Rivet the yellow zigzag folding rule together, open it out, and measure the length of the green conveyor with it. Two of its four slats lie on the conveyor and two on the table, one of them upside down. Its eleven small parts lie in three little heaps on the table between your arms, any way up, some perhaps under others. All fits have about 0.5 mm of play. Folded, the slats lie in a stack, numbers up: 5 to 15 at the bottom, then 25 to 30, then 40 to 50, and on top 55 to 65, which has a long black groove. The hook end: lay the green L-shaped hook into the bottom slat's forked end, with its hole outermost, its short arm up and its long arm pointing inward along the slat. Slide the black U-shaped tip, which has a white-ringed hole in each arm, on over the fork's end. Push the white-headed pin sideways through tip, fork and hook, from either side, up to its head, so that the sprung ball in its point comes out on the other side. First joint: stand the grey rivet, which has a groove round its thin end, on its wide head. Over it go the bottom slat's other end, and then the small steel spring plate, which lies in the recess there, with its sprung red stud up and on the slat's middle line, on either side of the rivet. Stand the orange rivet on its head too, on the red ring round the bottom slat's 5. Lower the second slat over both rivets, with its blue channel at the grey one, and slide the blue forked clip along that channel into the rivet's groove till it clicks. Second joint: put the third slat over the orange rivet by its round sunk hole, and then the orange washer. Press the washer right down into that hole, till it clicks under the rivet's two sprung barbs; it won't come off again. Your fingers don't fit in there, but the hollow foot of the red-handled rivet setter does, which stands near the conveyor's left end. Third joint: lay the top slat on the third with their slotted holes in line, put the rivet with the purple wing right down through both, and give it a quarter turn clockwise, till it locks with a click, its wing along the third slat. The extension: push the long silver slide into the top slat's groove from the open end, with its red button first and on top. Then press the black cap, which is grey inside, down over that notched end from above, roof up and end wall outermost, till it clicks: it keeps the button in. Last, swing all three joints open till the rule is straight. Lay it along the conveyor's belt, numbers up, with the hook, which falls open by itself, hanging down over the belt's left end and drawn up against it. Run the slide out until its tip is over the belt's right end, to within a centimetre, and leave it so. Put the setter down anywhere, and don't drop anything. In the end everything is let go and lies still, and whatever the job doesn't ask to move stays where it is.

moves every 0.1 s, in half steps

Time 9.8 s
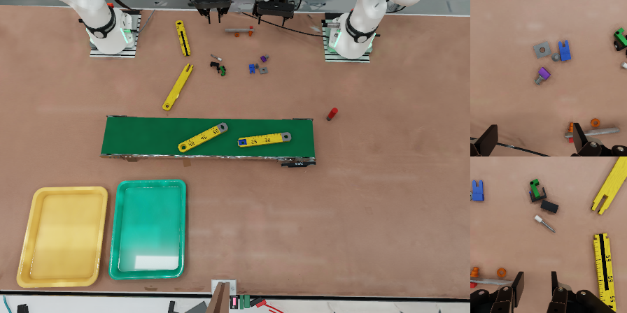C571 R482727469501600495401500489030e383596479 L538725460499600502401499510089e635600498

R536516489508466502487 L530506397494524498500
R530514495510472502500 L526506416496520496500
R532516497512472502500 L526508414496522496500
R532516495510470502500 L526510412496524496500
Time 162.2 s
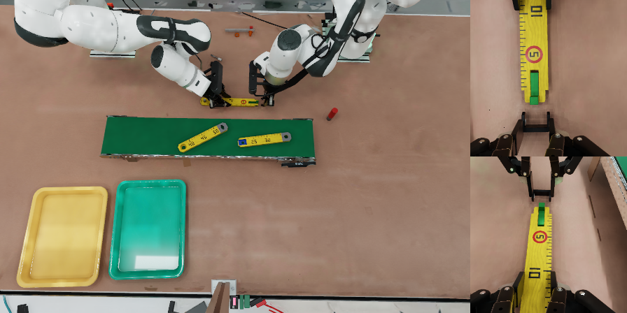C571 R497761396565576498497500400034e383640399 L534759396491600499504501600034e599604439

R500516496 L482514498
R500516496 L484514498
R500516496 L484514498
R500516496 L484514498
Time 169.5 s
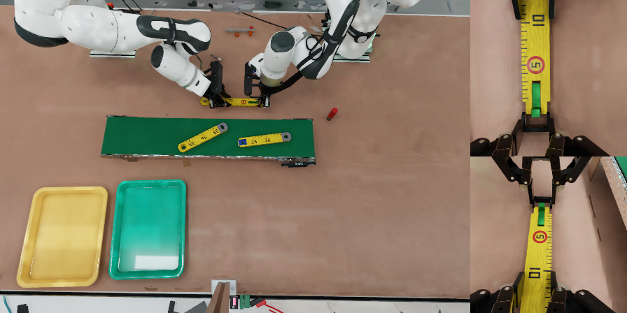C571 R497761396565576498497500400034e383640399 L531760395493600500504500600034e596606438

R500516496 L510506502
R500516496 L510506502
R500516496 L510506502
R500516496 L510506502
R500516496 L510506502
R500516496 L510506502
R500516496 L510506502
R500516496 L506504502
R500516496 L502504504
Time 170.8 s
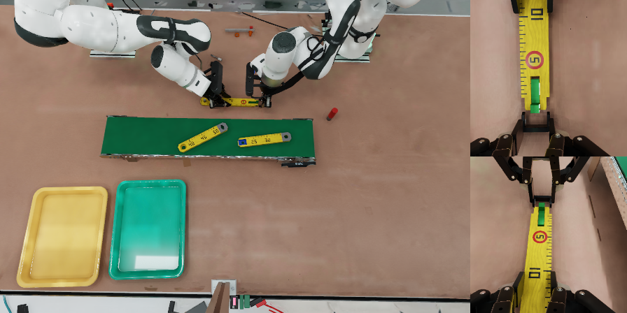C571 R497761396565576498497500400034e383640399 L532761395493600500504500600034e596606438

R500516496
R500516496
R500516496
R500516496 L492500500
R500516496 L486500500
R500516496 L482500500
R500516496 L484500500
R500516496 L484500498
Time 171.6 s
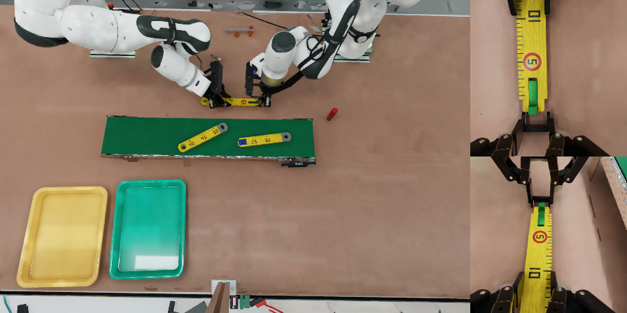C571 R497761396565576498497500400034e383640399 L532761396493600500505500600034e596606438

R500516496 L486500496
R500516496 L486502496
R500516496 L486502496
R500516496 L486502496
R500516496 L488502496
R500516496 L488502496
R500516496 L488502496
R500516496 L496502496
R500516496 L502502496
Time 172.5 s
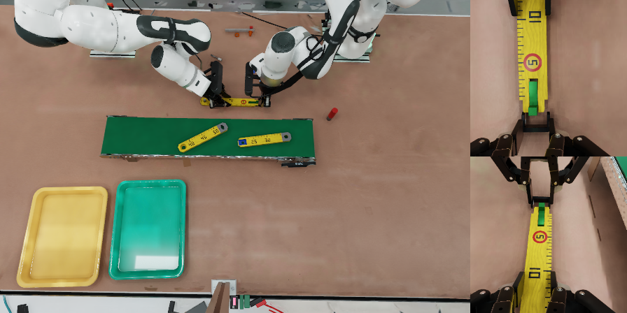C571 R497761396565576498497500400034e383640399 L531761396493600501504500600034e596606438

R500516496 L508502496
R500516496 L514500496
R500516496 L518500496
R500516496 L518500496
R500516496 L518500496
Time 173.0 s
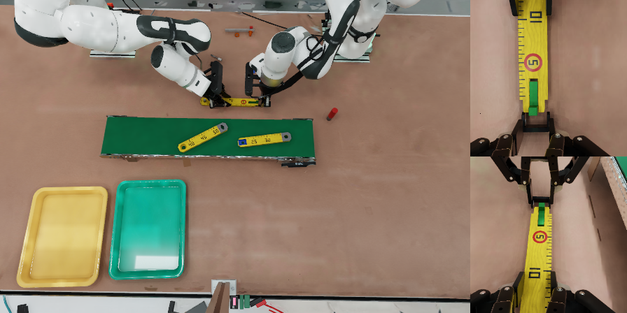C571 R497761396565576498497500400034e383640399 L531761396493600501504500600034e596606438

R500516496 L512502496
R500516496 L506502496
R500516496 L504502498
R500516496 L504502498
R500516496 L506502498
R500516496 L506502498
R500516496 L506502498
R500516496 L506502498
R500516496 L506502498
R500516496 L506502500
R500516496 L504502500
R500516496
R500516496
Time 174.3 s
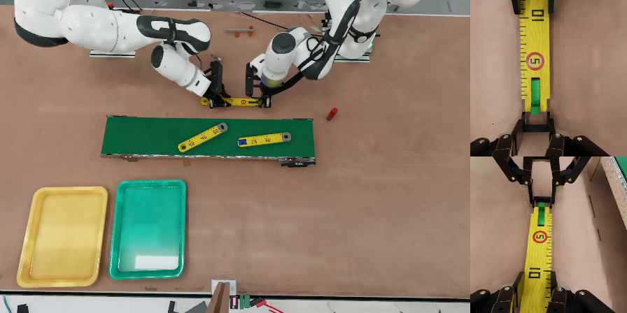C571 R497761396565576498497500400034e383640399 L532761395493600500504500600034e596606438

R500516496
R500516496
R500516496 L496498502
R500516496 L490498502
R500516496 L484498502
R500516496 L484498502
R500516496 L486498502
R500516496 L486498500
R500516496 L488498500
R500516496 L488498500
R500516496 L488500500
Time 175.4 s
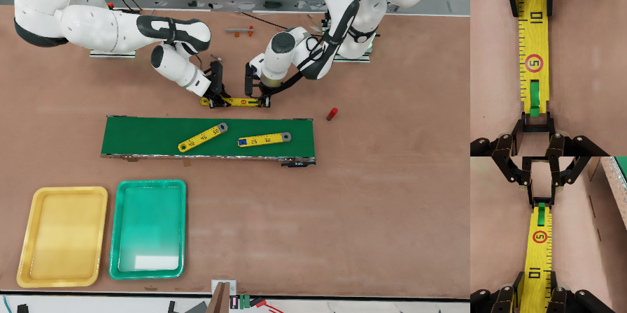C571 R497761396565576498497500400034e383640399 L531761396493600500505500600034e596606438

R500516496 L490500500
R500516496 L494500500
R500516496
R500516496
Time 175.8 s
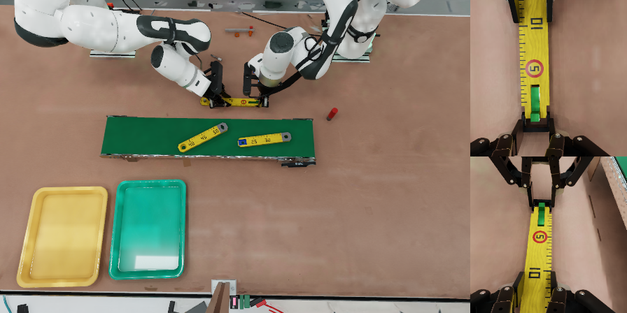C571 R497761396565576498497500400034e383640399 L529761396492600500505500600034e596606438

R500516496
R500516496
R500516496
R500516496
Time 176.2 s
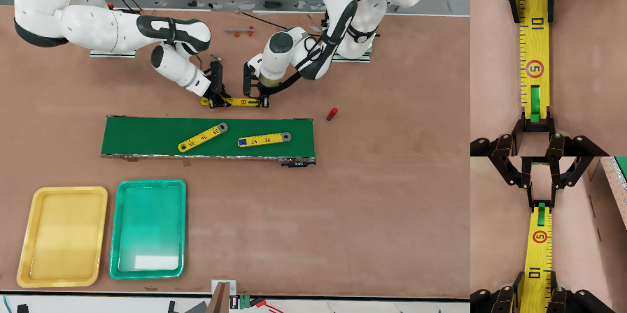C571 R497761396565576498497500400034e383640399 L529761396492600500504500600034e595607438

R500516496 L500500500
R500516496 L496500500
R500516496 L492500500
R500516496 L488500500
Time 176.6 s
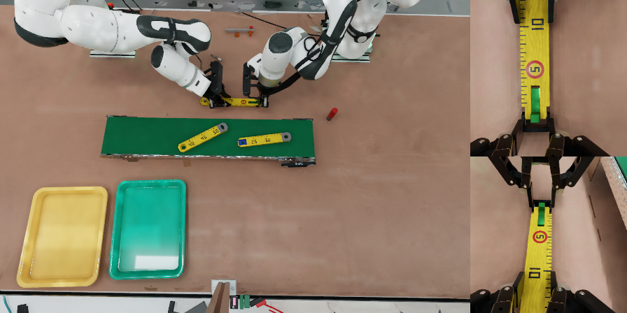C571 R497761396565576498497500400034e383640399 L529761396493600501504500600034e595607438

R500516496 L488500500
R500516496 L486502500
R500516496 L486502500
R500516496 L486502500
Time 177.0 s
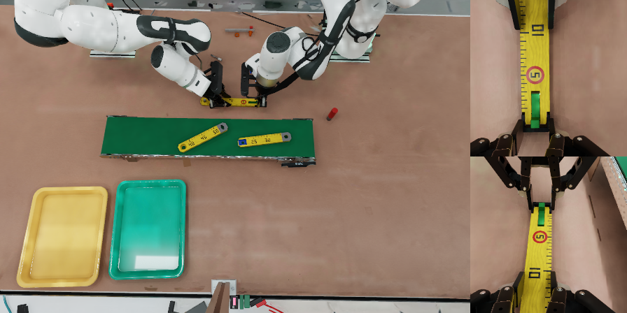C571 R497761396565576498497500400034e383640399 L527761396493600500504500600034e595607437

R500516496 L488502500
R500516496 L490502500
R500516496 L488502500
R500516496 L488500500
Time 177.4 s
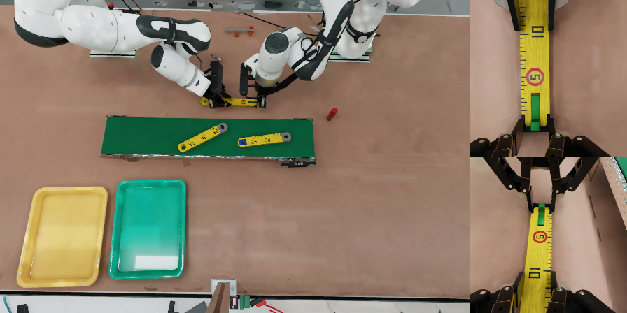C571 R497761396565576498497500400034e383640399 L527761396494600501504500600034e594607437

R500516496 L488500500
R500516496 L488500500
R500516496 L490500500
R500516496 L490500500
R500516496 L490498500
R500516496 L490498500
R500516496 L490498500
R500516496 L490498500
R500516496 L490498500
R500516496 L490498500
R500516496 L490498500
R500516496 L492500500
R500516496 L492500500
R500516496 L492500500
R500516496 L492500500498500502514
R500516496 L492500500498500502511
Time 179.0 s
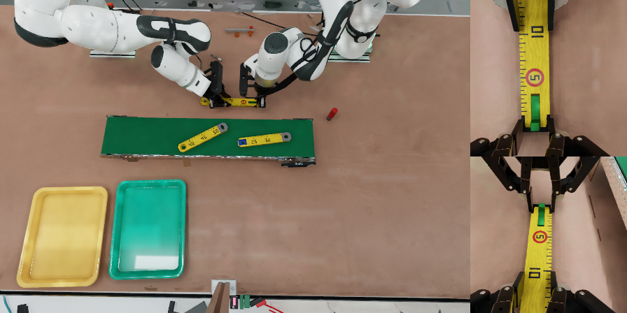C571 R497761396565576498497500400034e383640399 L527761396494600501504500600037e594607437

R500516496 L492498500498500502510
R500516496 L494500500500500502505
R500516496 L506502500
R500516496 L514504498
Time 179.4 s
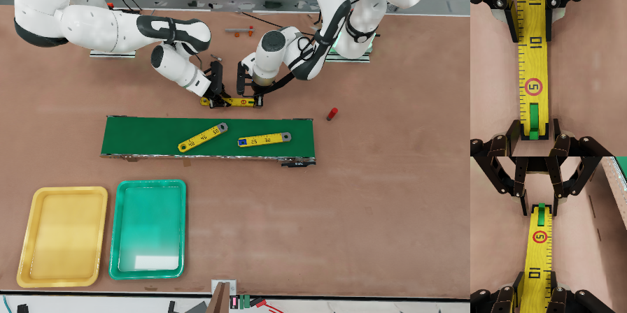C571 R497761396565576498497500400034e383640399 L524761396493600500505500600044e593608438

R500516496 L514504498
R500516496 L514502496
R500516496 L512500496
R500516496 L510498500
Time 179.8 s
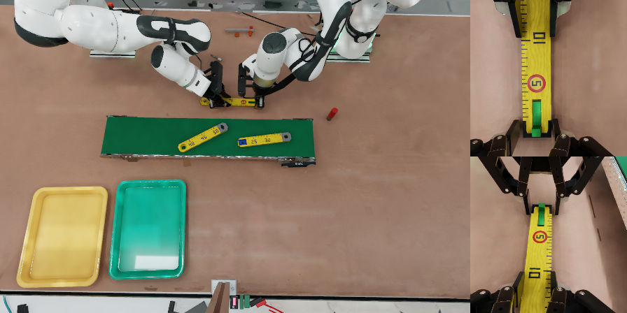C571 R497761396565576498497500400034e383640399 L525761395493600500503500600044e593608437

R500516496 L506498504
R500516496 L504498506
R500516496 L502498508
R500516496 L500496506
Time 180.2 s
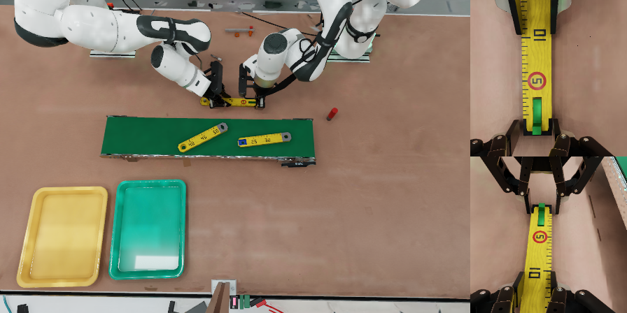C571 R497761396565576498497500400034e383640399 L526762395493600500504500600044e593608437

R500516496 L500496504
R500516496 L500496502
R500516496 L500496502
R500516496 L502496502
R500516496 L502496502
R500516496 L502496502
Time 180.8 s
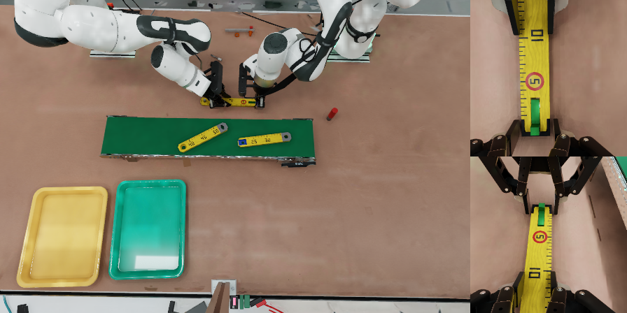C571 R497761396565576498497500400034e383640399 L526762396493600500504500600044e593608437

R500516496 L500496500
R500516496 L500494500
R500516496 L500494500
R500516496 L500494500
R500516496 L502496500
R500516496
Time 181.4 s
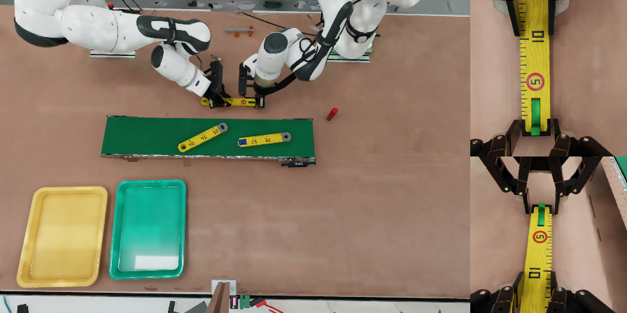C571 R497761396565576498497500400034e383640399 L526761396493600500504500600044e594608437

R500516496
R500516496
R500516496
R500516496
R500516496
R500516496 L502478500
R500516496 L502458500
R500516496 L506440506
R500516496 L510430512500502498500
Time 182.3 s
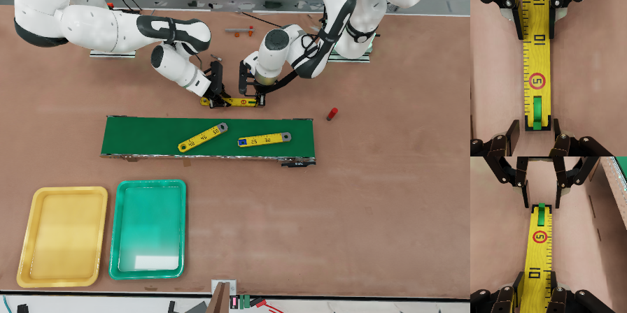C571 R497761396565576498497500400034e383640399 L526757395492600500504500600044e596605440

R500516496 L519444542498508496475
R500516496 L525460568498512494475
R500516496 L530478583496516492477
R500516496 L530488593496518490492
